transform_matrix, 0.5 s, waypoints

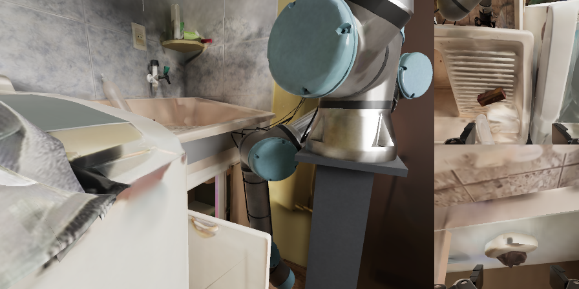R 427 107 64, 86 -12 -49, 18 98 7, 77. L 374 270 964, 45 0 -89, -1 100 0, 88. Camera -3 688 660, 53 -82 -20, -84 -54 0
right matrix: -0.475 0.175 0.863 0.427 0.145 0.982 -0.119 0.107 -0.868 0.069 -0.492 0.064; gripper: 0.077
left matrix: -0.892 -0.012 0.452 0.374 -0.011 1.000 0.005 0.270 -0.452 -0.001 -0.892 0.964; gripper: 0.088

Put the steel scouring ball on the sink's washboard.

right matrix: -0.417 0.461 0.783 0.486 0.235 0.887 -0.397 0.098 -0.878 0.018 -0.479 0.047; gripper: 0.078
